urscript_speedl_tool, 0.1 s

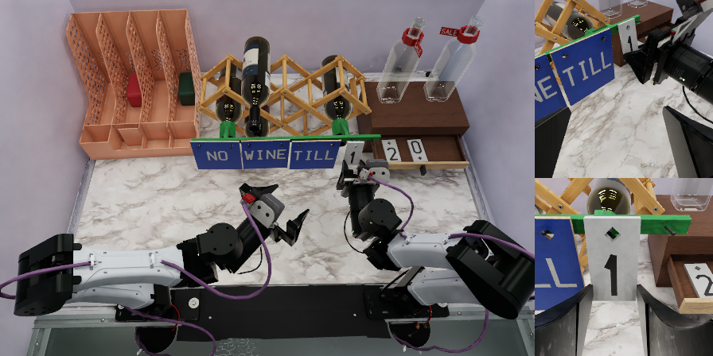R 216 778 479, -2 -11 99, 100 -1 1, 39. L 50 705 343, 67 -9 74, 74 0 -67, 86. Camera 941, 0 87 49, 100 0 0

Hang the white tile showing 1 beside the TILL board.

speedl(in_tool([-0.007, -0.001, 0.012, 0.00, 0.00, 0.00]), a=5) # right
rq_move(255) # right
speedl(in_tool([0.000, 0.000, 0.000, 0.00, 0.00, 0.00]), a=5) # left
rq_move(2) # left
